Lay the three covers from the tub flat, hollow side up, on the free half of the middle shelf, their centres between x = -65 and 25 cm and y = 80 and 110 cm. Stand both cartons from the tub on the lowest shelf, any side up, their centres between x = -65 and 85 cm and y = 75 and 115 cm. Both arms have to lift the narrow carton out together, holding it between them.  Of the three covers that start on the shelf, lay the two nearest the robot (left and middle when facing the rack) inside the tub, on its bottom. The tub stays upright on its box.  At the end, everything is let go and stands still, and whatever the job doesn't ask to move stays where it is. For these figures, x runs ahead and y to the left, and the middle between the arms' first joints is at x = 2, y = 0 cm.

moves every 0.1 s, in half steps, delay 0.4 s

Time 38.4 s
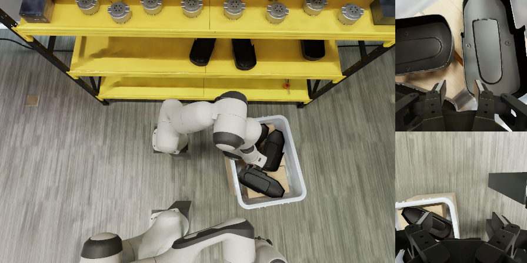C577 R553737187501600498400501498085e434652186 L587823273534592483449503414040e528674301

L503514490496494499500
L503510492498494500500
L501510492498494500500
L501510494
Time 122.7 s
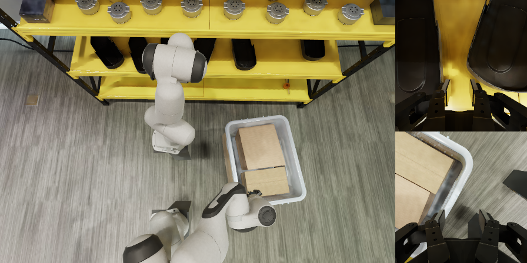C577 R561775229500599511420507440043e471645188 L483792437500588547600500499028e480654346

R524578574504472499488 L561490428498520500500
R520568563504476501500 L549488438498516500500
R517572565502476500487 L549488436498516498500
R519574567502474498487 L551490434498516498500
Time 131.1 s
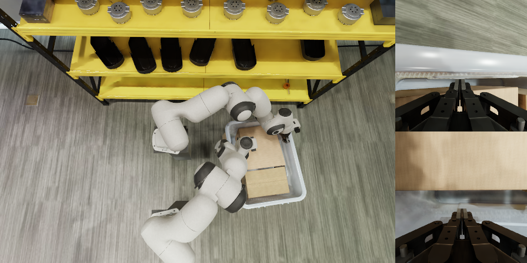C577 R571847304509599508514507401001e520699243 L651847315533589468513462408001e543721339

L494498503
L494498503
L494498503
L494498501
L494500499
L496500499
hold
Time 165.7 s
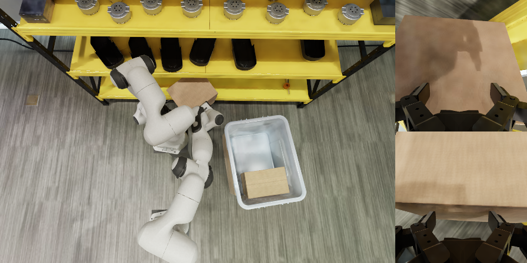C577 R503867380465580548577495564076e493756258 L453872393569550553439501579084e420723378

L567506558505502497500
L574506563505500497500
L578506567505500495500
L581506570505500495500
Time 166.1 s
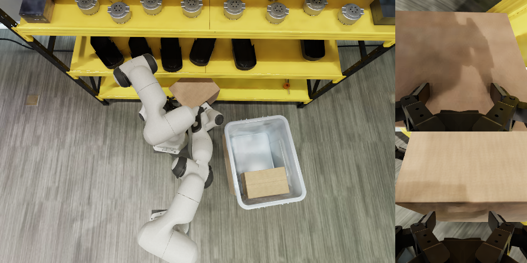C577 R503867381465580548577495564076e493756258 L462872400569548554438501579085e424724381

L561506553505502497500
R510482487 L562506551505502497500
R517464476 L563506553505500495500
R525446465 L572506561505498495500
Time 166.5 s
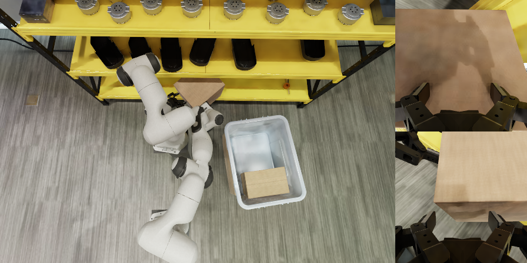C577 R503867381465580548577495564076e493756258 L472872409570545556437500578085e427725383

R517448466 L560506549
R514438458 L566506550503500496500
R511434451 L570506552505500497500
R510432445 L577504559505500495500
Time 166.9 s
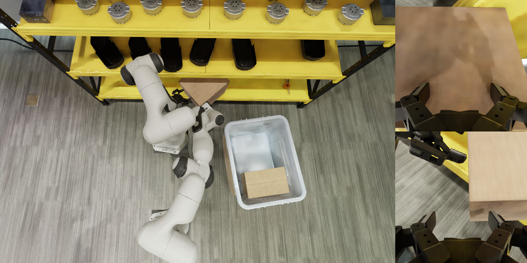C577 R505866380466580549577494563076e494753258 L481872417570542557437500577085e430727384

R505446450 L562504547e540520516
R506440444 L568506548505502497500e544522516
R508432441 L572506548505500497500
R511422435e564388462 L583504556505500495500
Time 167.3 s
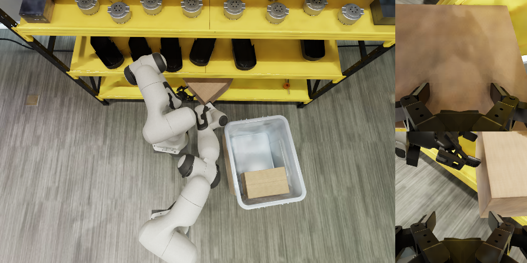C577 R509858377466580550578494563076e501741259 L490872424570539559435500576085e434729386

R508434443e558408464 L568504546505500495500
R509428439 L570506546505500497500
R509428435 L572508546505500497500
R510422431 L582506552505500495500
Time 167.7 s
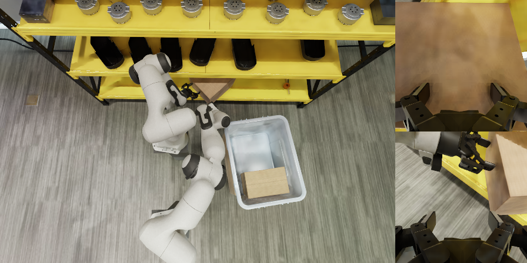C577 R512850373465579550578495563076e507729257 L499872430570537561435500576085e439732388

R504436440497498495500 L567506544505500497500e551522511
R499458451497496495500e529442466 L571506544506500497500e557524510
R495480461497498495500e524466473 L573506542506500497500
R494496469 L575502543507500495500
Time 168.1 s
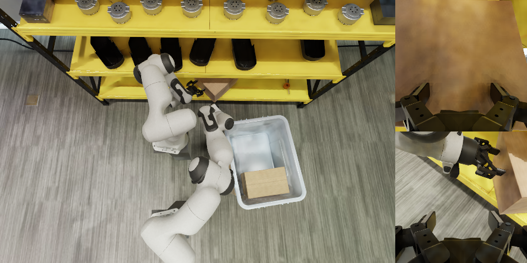C577 R514840368464579551578495563076e514719253 L509872436571534562434501575085e444735389

R495504475 L569500542507500495500
R497504481 L560500537505500495500
R496500485 L548502531e544516504
R498498488 L539502526e542512504
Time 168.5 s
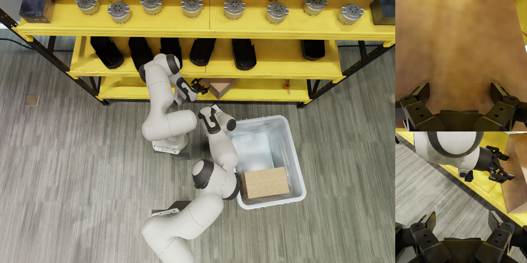C577 R515833364464579550577495564076e518711249 L518873442570531564433501574085e450738390

R499496490 L533502521504500499500
R501496492 L532500519
R503494494 L528500518
R502496498e509500493 L526500518
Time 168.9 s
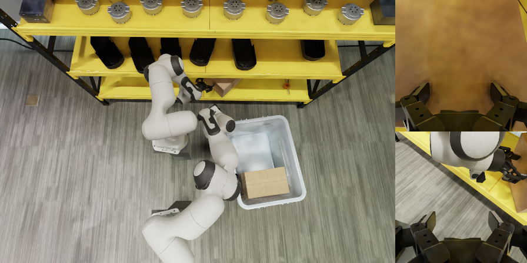C577 R514834363465580549577495563076e519711248 L526873446571529565432501573085e455740391

Re509504493 L526498518e538506501
L524498517e538504501
R500504502 L522498513
R500506502 L516496512504504499500
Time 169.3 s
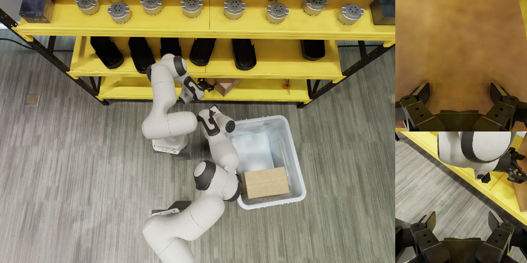C577 R515833361465580549577494563076e519710248 L530873447570528565432501573085e458741391

R499506504 L511494510505504497500
R499506504 L507494509505502497500
R499506504 L505494507506502499500
R499506504 L505496507506502499500
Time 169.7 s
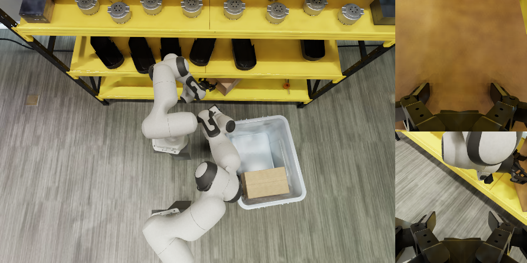C577 R515833361465580549577495563076e520710247 L532874448570529565431501573085e461742391

R499506504 L505496507
R499506504 L505498505
R499504504 L506498503
R501504504
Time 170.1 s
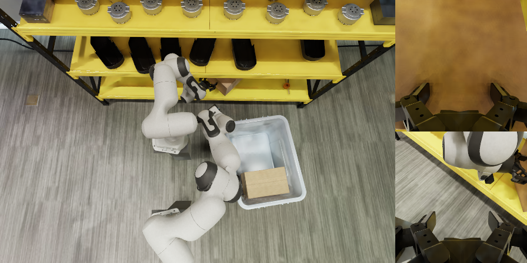C577 R515833361466580549577495564076e520710247 L532873449570528565432501573085e462742391

R501502504
R503500505
R503498505
R503498505
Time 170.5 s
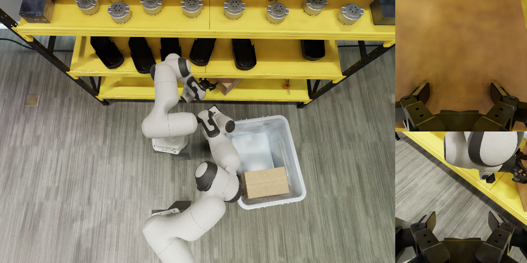C577 R514833361466580549577495564076e520710247 L533873450571526565432500574085e463742391

R502500502
hold
hold
hold
hold
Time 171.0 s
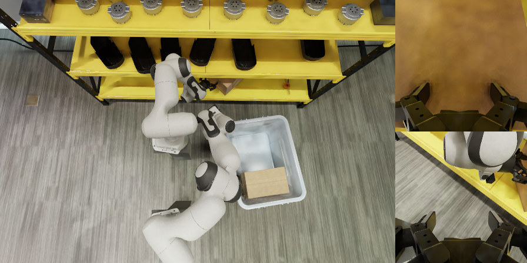C577 R515833361466580549577494563076e520710247 L533873450571526565432500574085e463742391

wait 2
R523494481494510503500 L491496493
R544490460487522506500 L482494485
R549488454487524506500 L480492481
R557482439483528506500 L463482465
R557476427481532505500 L445472448
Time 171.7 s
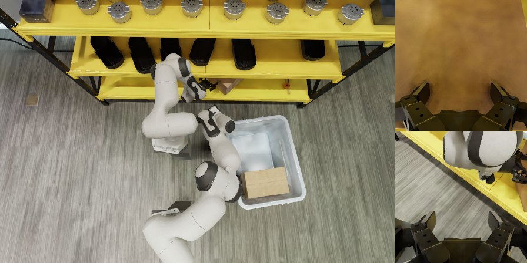C577 R515833361466580549578495563076e521711247 L533873450571526565432500574085e463742391

R547472426481532505500 L439466445e465450505
R545468423479530505495 L462456428504510503500e475442507
R541466423479530505495 L492448414507518507500
R543468421479532505500 L522444402509526509500
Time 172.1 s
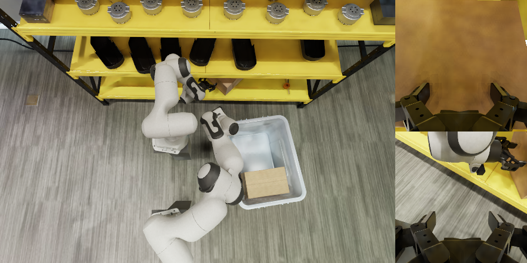C577 R522834358468581550585500553076e522710245 L531874447571527566432500573085e462742391

R532470432483524504500 L528448417509524507500
R534470430483524504490 L532448414511528508500
R536472428483528504490 L533448410511530508500
R541472423481530505491 L534446400513532510500
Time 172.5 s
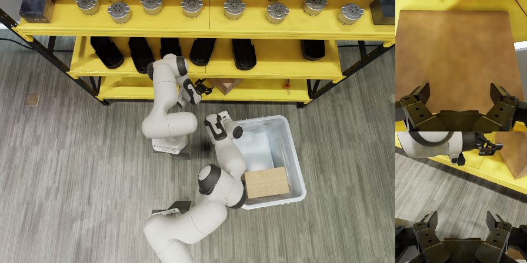C577 R530833351472583548591507540071e523705242 L525872439571527565432500574085e460738392

R534472432485526504500 L526452417511528508500
R534472430485526504490 L528448413511530508500
R532470428485528506490 L528446411511532508500
R537470422483532506490 L532442401513534510500
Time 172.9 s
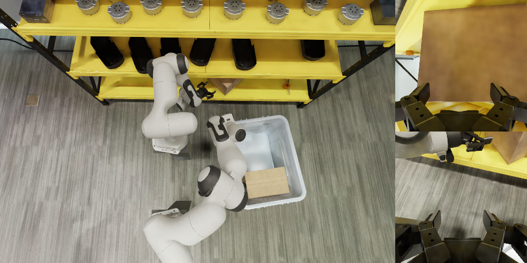C577 R536832344476586546595512528061e523700241 L530868428576527560439495579085e461734392

R530472431485526504500 L526448417511530508500
R530470427485526504490e487444478 L528446413511530508500
R531470425485528506490e487444476 L528444411511532508500
R536472418485532506491 L532440401513536508500
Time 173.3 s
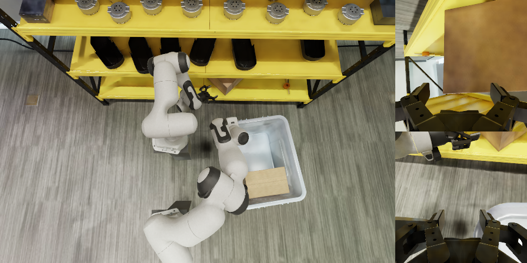C577 R542831338479588544598515515051e523697239 L534865418580528553448490585085e462730392

R531474425487526504500 L526446417511530508500
R531474424487526504490 L526444415511532508500
R529476421485528504490 L526442411513534508500
R532476418485532506490 L532438401513538510500
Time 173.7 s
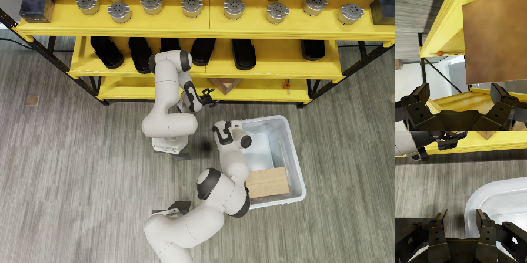C577 R547831331482589541598519502041e523694237 L538861407585529545458485589085e465726393

R524474429487528504500 L524446416511532510500e531436492
R524474427487528504490 L526444415511534510500
R523474424487530504490 L528440411511538512500
R526474417487534506491 L532438403512540512500
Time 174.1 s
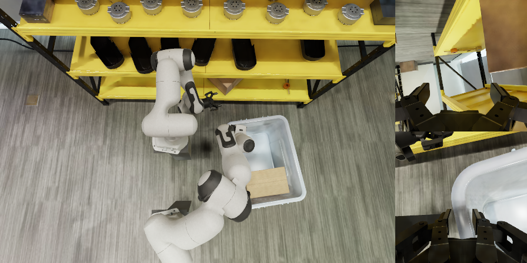C577 R552831323485591539597521489031e523691235 L543856397588530537468480593085e469721392

R520474428489528505500 L525444419511536510500
R520474426489530505490 L528438417511536510500
R523476422487534506490 L528434413511540512500
R526478415487536506490 L531430407511542512500
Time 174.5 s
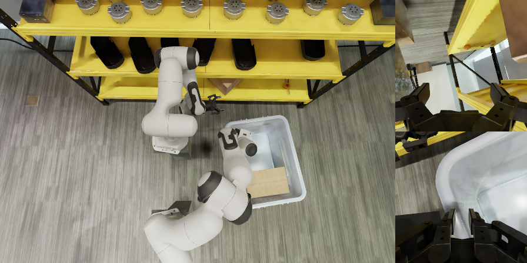C577 R557832316488592536595522476021e523689234 L547852387591532527480476595085e474715391

R527480405485540506490 L534422404512546514500
R526480403485542506490 L534418404512550514500
R521478408487538506490e482458481 L528422411512546514500
R519480406487540506500e482458481 L526416417512548514500
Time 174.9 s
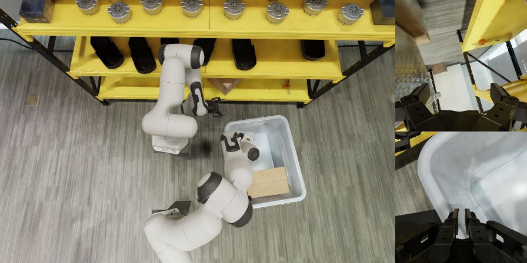C577 R561833308490594533590523463010e523687233 L552847377592536516494472596085e480708389

R518482401487544506500 L523414418512550516500
R517480409489538507500 L516424431510544514500
R517482403487540506499 L515420433510546516491
R516484399487544506499 L516418431510548516491e530392411
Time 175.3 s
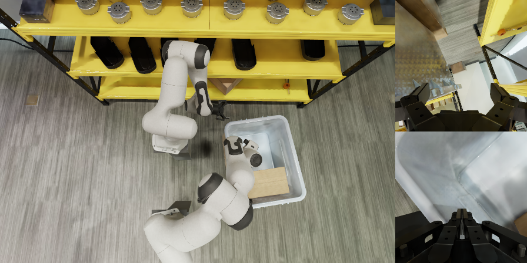C577 R566835296492596528581523446001e523686231 L559839366591541501513469594085e487697384

R512480413489540505499 L510430439508542513492
R509482408489540505499 L513428435510544516491
R509482404487544504499 L514428431512548518491
R508480416489540505499 L508438441512542516493
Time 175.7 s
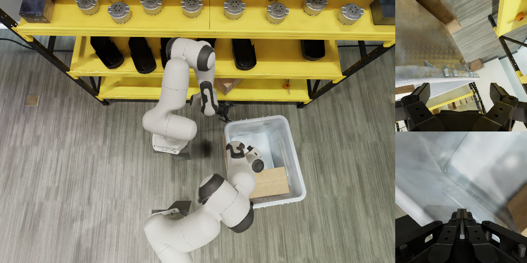C577 R569837285493597524570521432001e523686230 L565830358587547486532466588080e492685376

R508482410487542504499 L510436443514544516492
R507484406487544504499 L510434441516546516492
R503482418489538505499e485472490 L503444448514540514492
R502484413489540505499e489474488 L507444447518540515492
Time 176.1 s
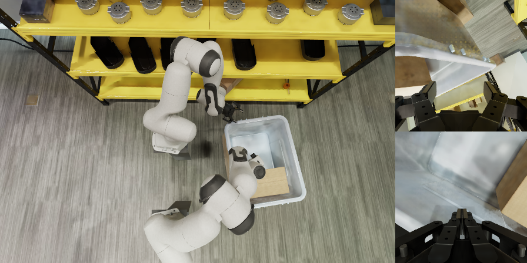C577 R572840273494598519556519419001e524685229 L570821350581552472549466580067e497675366

R504488410489544505499 L510444445520544517492
R505486418489538505499 L503454452518538515493
R506490410489540505499 L511450453522540515492
R507494408489542507499 L519448452524544515492
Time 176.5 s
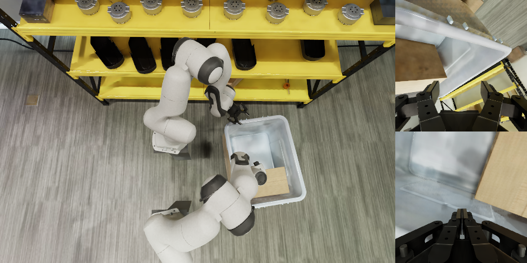C577 R574842262495599514541515410001e524686229 L576813343572557461564465568058e499667357

R503494424491538505499 L513458463522538513493
R501490448494528503499 L521456463524538513491
R498488471498518502499 L524456461527540512491
R496486485500512500499 L516466470525534510493
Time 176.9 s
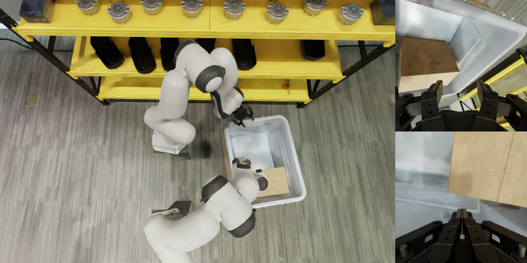C577 R575844251495599509525510404001e525686228 L581806334561563453577466554046e500662347

R497486490500510500499 L525464467527536510492
R497486490500510500499 L529464464529540510492
R497486490500510500499 L522472473525534508492
R497486490500508500499 L533472468527534506492
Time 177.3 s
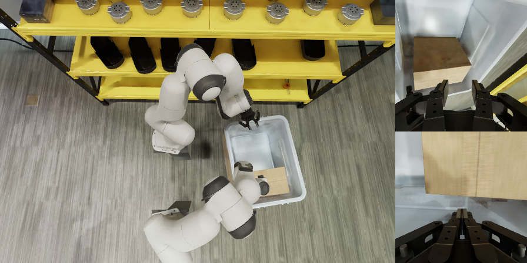C577 R576845244494600506516507402001e526686227 L586799326549570447587467536034e500658340

R497486492 L537476463530538504492
R497486495 L528482474526532504493
R496486499 L539484469526534502491
R496486501 L545490466528538500491
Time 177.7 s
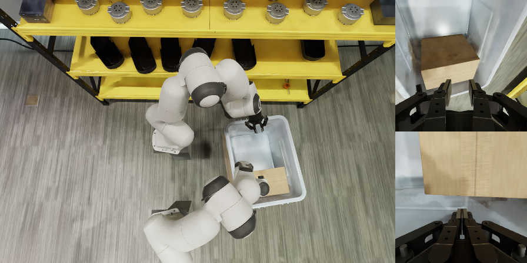C577 R576845243494600507513507401001e525686227 L592794319537576446593468518025e502657334

R498488502 L538496477524534499493
R498492500 L549504468525534497492
L556514463525536497492
L551520471520534499492
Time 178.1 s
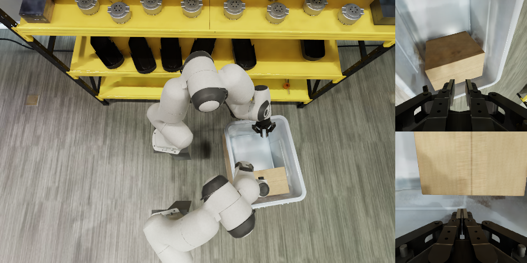C577 R575844242494600506511507401001e525685228 L598791311526581448595469500013e504656330

R500504500 L560528464521534497500
R502504500 L564534462521536495500
R502504500 L561534466521534495500
R502504500 L566540463519534493498
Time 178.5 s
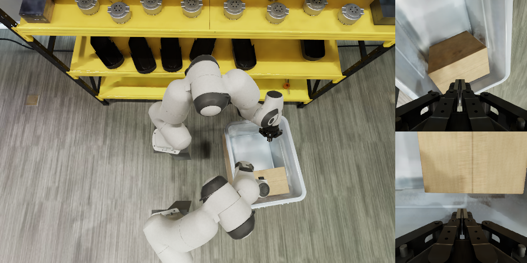C577 R575842243494600507511507401001e524684227 L605789304518586453593470481002e507658327

R502504500 L570544461519534491498
R502504500 L570548461520534489498
R502504500 L572554460518534486498
R502504500 L572560460517534482498
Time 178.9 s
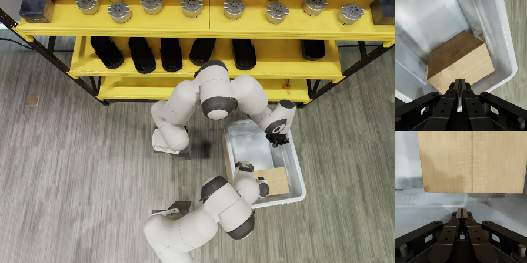C577 R575842243494600507511507401001e524683227 L613792296512590458589471464002e515663325

R502504500 L574562460517534480498
R502504500 L558548478512528484498
R502504500 L558550478513528482498
R502504500 L560552478511532479498
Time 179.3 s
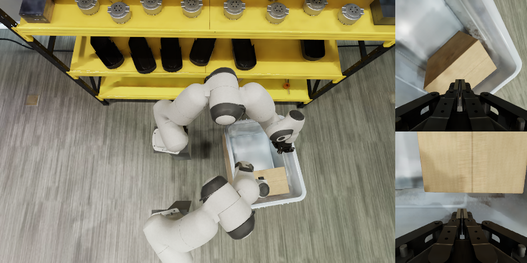C577 R575842243494600507511507401001e524683227 L621798287509592462581471449002e523669322

R502504500 L564558473513536478498
R502504500 L553548479511530481498
R502504500 L556554473511530479498
R502504500 L560558472509532477498
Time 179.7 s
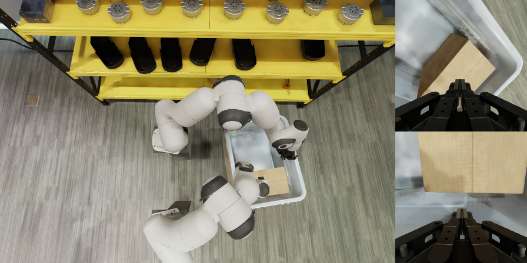C577 R575842243494600507511507401001e524683227 L628805280510593465573469439002e531677319

R502504500 L565562469510536475498
R502504500 L556550477509528479498
R502504500 L556554475509530477498
R502504500 L558558474510532475498
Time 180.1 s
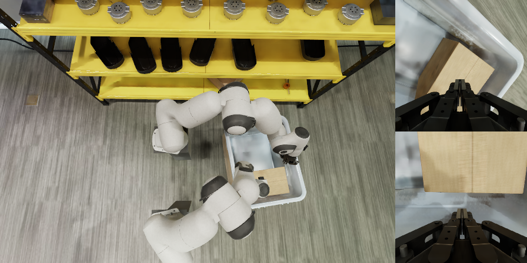C577 R575842243494600507511507401001e524684227 L633813273512593466563466430002e536685316

R504504503 L563562468510536473498
R504502503 L556550477509528479498
R504502503 L558554476509528479498
L560556474509532477498
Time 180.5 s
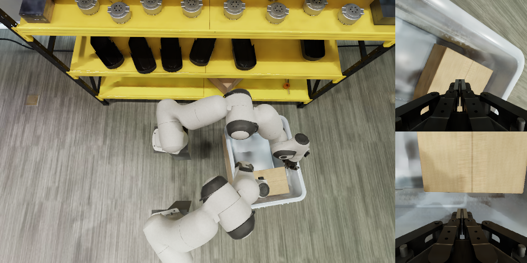C577 R575843242494600507511507401001e524684227 L639821267515593466551463422002e541694314

L562556472510534475498
L556550477509528477498
L551546483509526479498
L548538488509522481498
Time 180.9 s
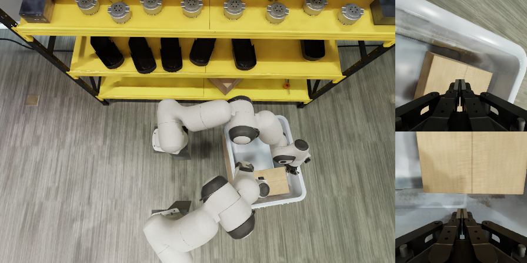C577 R575843242494600507511507401001e524684228 L644829261517592465539462416002e545704310

L546528492507522481498
L543522496506520483498
L538518499506518485498
L534514501506516487498
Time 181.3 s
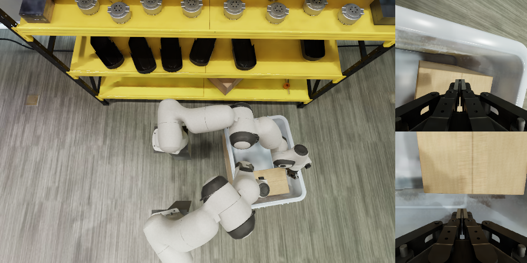C577 R575843243494600507511507401001e524684227 L648837256518592465527461412002e547715307

L530512500506514489498
L528510500506514489498
L526510500506516489498
L524508503505514491498
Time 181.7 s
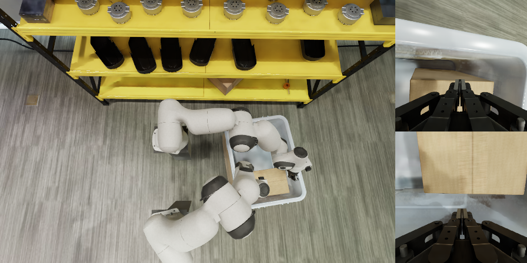C577 R575843243494600507511507401001e524684227 L651842254520591465520461410002e547721305

L521504507505512491498
L519500509505510493498
L517496510505510493498
L517494510505510493498
